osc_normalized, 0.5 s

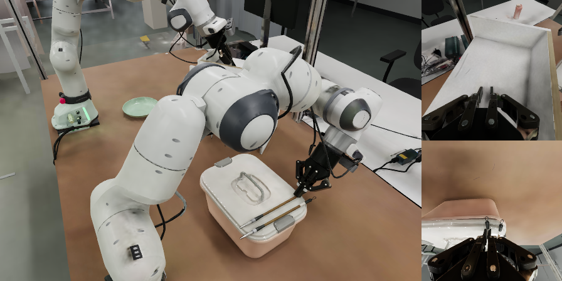R 515 -511 182, -58 -4 -81, 8 -100 0, 7. L 630 93 333, 42 -30 -86, -56 -83 1, 23. Camera -12 -938 878, 36 70 -62, 89 -46 -1

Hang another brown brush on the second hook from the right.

[-0.002, 0.415, 0.456, 0.212, -0.053, -0.092, 1.00, 0.000, 0.000, 0.000, 0.000, 0.000, 0.000, 0.47]
